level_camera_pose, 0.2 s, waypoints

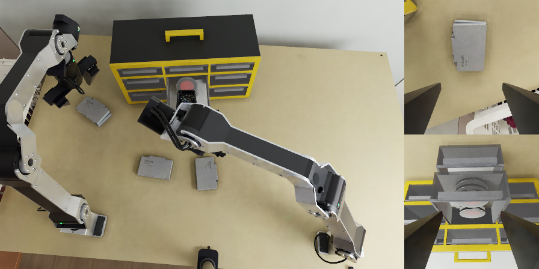R -34 618 319, -4 78 63, -100 -1 -5, 77. L -355 665 419, -21 97 14, -58 -1 -82, 77. Camera 794, 0 92 40, 100 0 0
R491654330496578563400499495077 L411666355479597514442499418077

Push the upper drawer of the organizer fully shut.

R492659324496573568400499494077 L411666355479597514442499418078
